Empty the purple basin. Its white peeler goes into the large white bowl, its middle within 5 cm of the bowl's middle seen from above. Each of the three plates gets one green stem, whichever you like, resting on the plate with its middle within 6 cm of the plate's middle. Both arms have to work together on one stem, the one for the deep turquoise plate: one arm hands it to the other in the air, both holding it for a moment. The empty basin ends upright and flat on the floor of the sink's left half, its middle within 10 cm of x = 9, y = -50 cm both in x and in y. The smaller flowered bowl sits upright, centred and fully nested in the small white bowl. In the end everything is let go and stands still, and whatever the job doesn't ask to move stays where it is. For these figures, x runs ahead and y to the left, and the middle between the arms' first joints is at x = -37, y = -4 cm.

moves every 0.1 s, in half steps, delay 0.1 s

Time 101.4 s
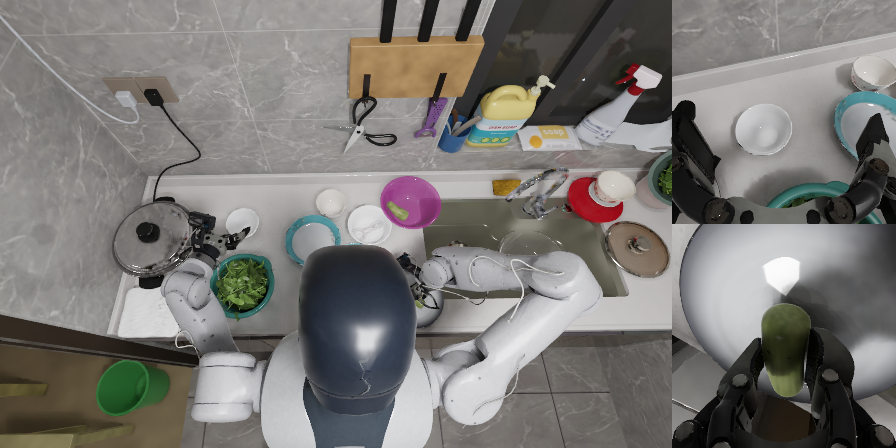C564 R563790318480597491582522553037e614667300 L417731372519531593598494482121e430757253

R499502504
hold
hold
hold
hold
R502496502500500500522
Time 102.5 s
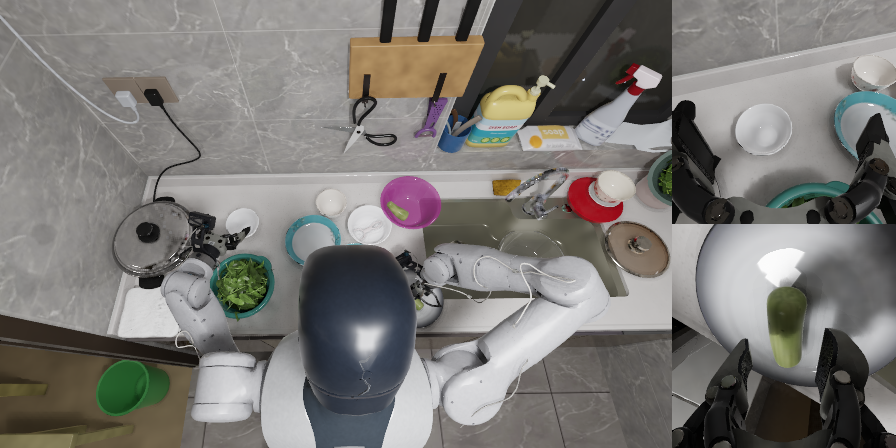C564 R563781318480598491582522553057e616664295 L417731372519531593598494482121e430757253

R499416555521484505500e527488446
R501458597523484506500e511514494
R503486622521484505500
R506498629519482505500
R507502631520482503500
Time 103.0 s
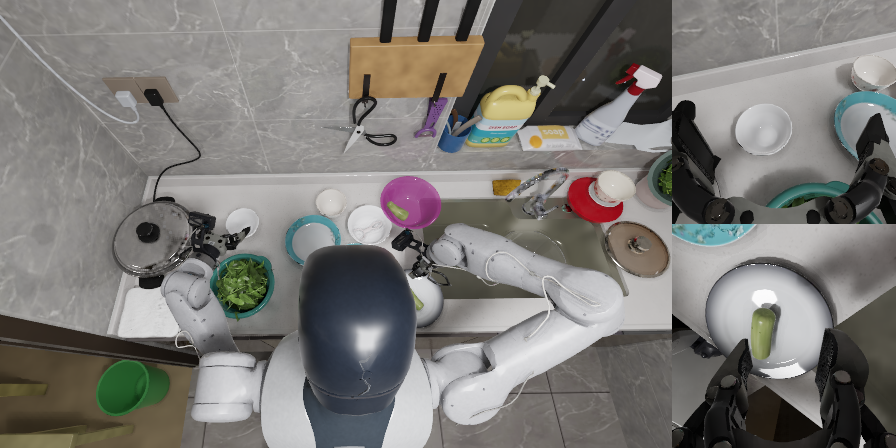C564 R564768338475597505571515569057e618661290 L417731372519531593598494482121e430757253

R508504629520482503500e480532549
R506504629519482505500e480540549
R503504630519484507500
R505504631520484503500
R503504630520482503500
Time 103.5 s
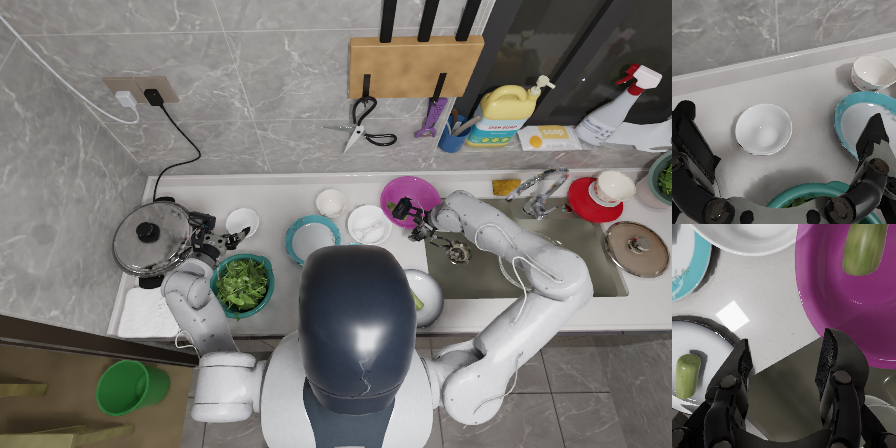C564 R566768373469593518557504582057e611668303 L417731372519531593598494482121e430757253

R502512612518484503500e464554549
R503520594516486503500e469560542
R498532548510490504500
R500538514506494501500
R498526498
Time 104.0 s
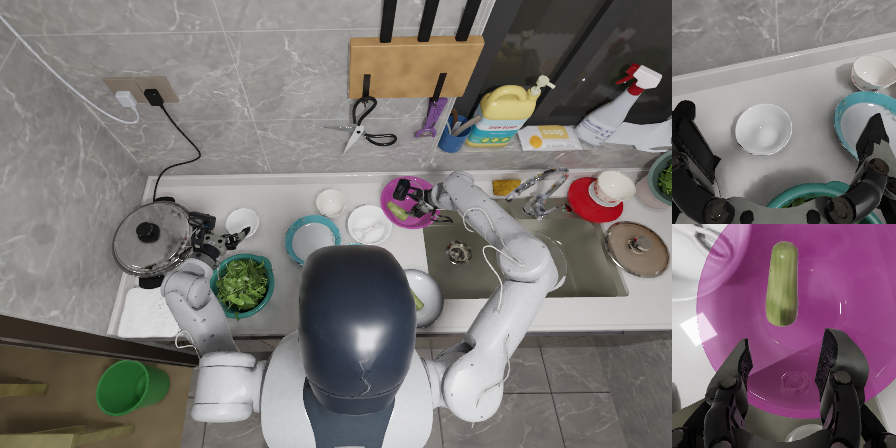C564 R567772395463589526546493588057e604678313 L417731372519531593598494482121e430757253

R500510500
hold
hold
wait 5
R491530507494506511500
R483560516486510522500
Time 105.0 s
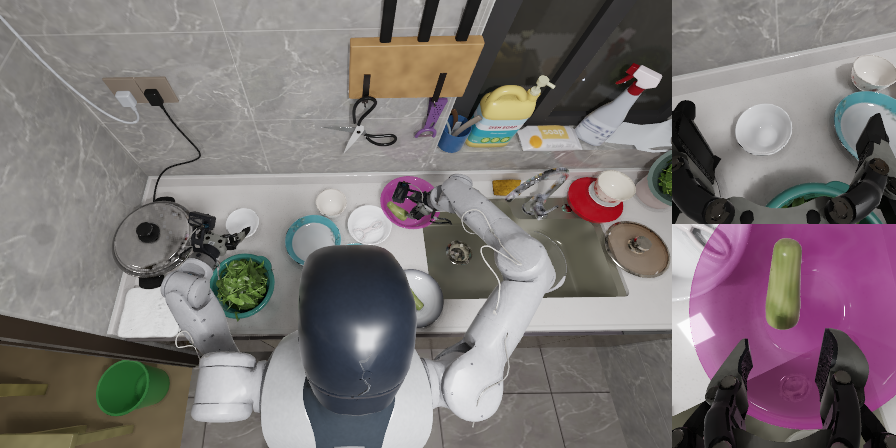C564 R566775396462588526546494588057e602681314 L417731372519531593598494482121e430757253

R481576515488508514500
R477574517495504505500
R472556510
R479544507
R487522504500500500460
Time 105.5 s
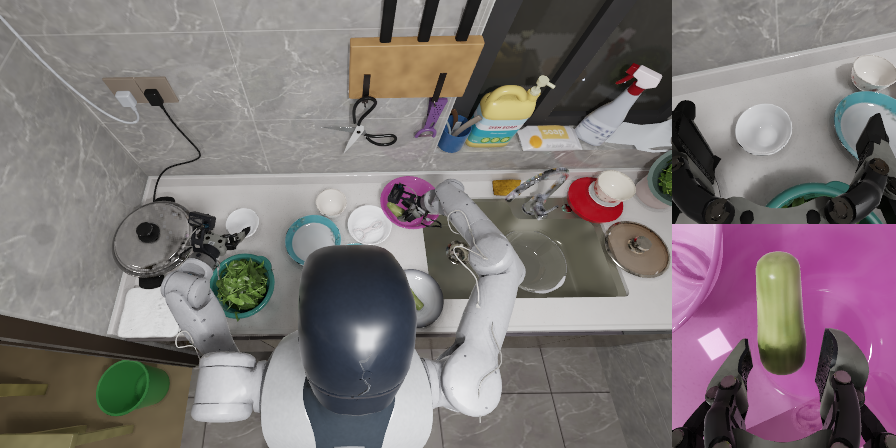C564 R561790399455586523550504586057e594694319 L417731372519531593598494482121e430757253

R494508501500500500460
R500500502500500500460
R500500502500500500460
R507468497500500500460
R515436492500500500460
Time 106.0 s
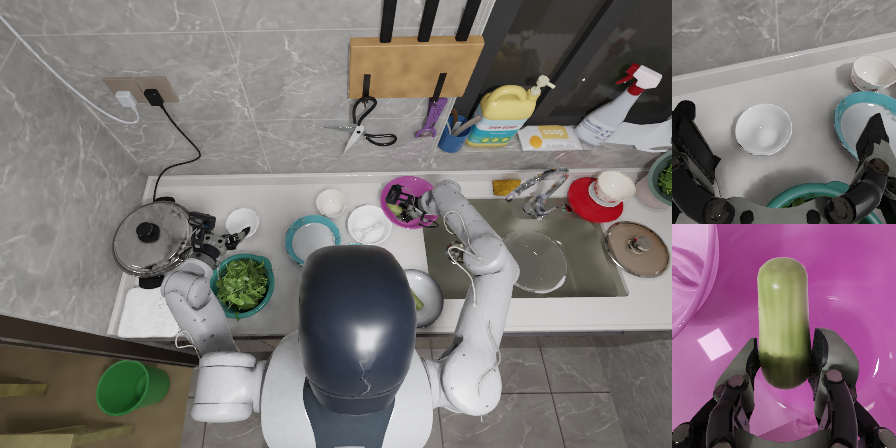C564 R560792399455586522550504587043e593695320 L417731372519531593598494482121e430757253

R521404497e553450472
R523396496e554452468
R514410498
R511432498
R506464499
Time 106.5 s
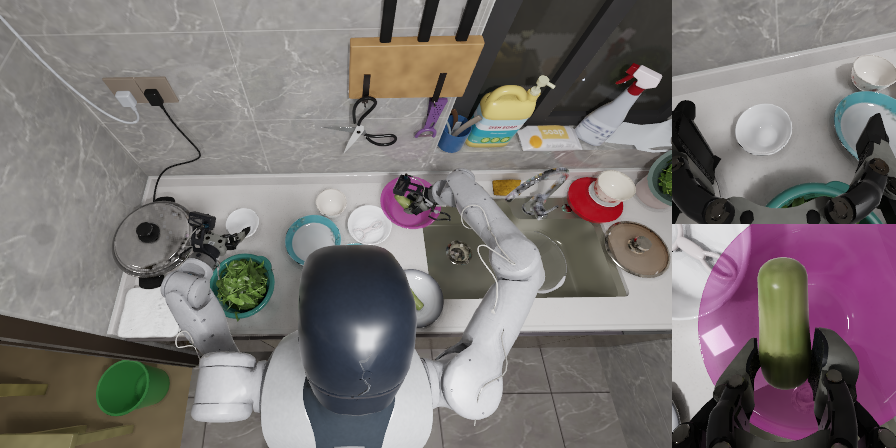C564 R564772397455587522550504587043e602685315 L417731372519531593598494482121e430757253

R502486500
hold
hold
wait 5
R474496486499504506490 L531506499495506495460
R448494471498506512490 L561512498488512488460
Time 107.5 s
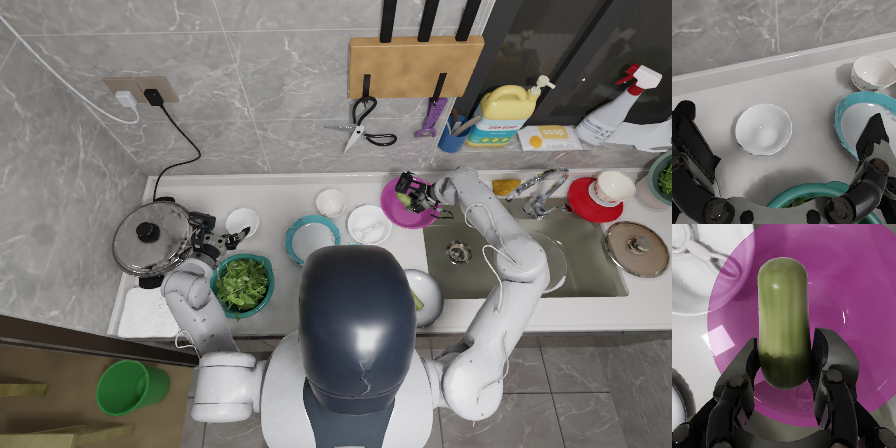C564 R564769397454586523551504586043e604683313 L417731372520531593598493481114e431757254

R417492452495506517490 L596516497483518481468
R402492444495508521490 L616518496479522478487
R391492436494508523490 L628520496477524476495
R391490436494508523490e525522484 L628520496477524476500e484498510
R389490434494508523490e520530487 L629520494477526476500e474496508
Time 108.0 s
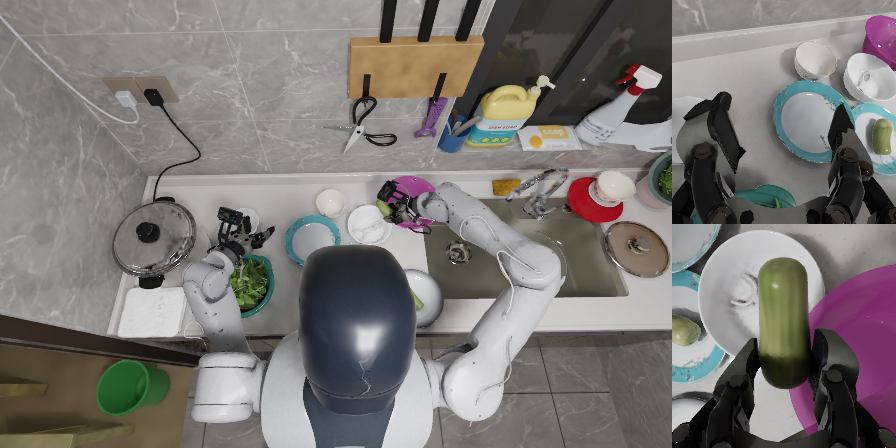C564 R541768385443578525557516581043e608682310 L444737372542542581590471469076e433758257

R389492434494508525490 L625528492477526478500
R389494432494508525490 L627526494477524476500
R391494434494508525490 L629522494476526476500e497496530
R399496435492506523490 L616518494477524478500e483494530
R408496441493506519490e493538507 L602522496480520483500
